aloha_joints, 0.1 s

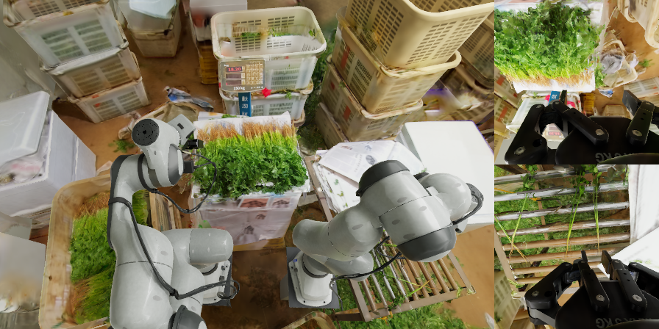R joints -30 -2 -40 -148 -3 146 16, 146 -637 162, 0 0 -100, 99 12 0, 29. L joints 2 -63 10 -160 4 125 7, 348 280 441, 47 -2 -88, -1 100 -3, 88. Camera -183 29 1231, 50 2 -87, 2 -100 -2
[0.038, -1.094, 0.168, -2.788, 0.066, 2.180, 0.124, 1.00, -0.531, -0.034, -0.701, -2.585, -0.045, 2.547, 0.272, 0.33]

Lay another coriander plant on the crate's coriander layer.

[0.038, -1.094, 0.168, -2.788, 0.066, 2.180, 0.124, 1.00, -0.581, 0.127, -0.723, -2.530, 0.161, 2.616, 0.095, 0.32]
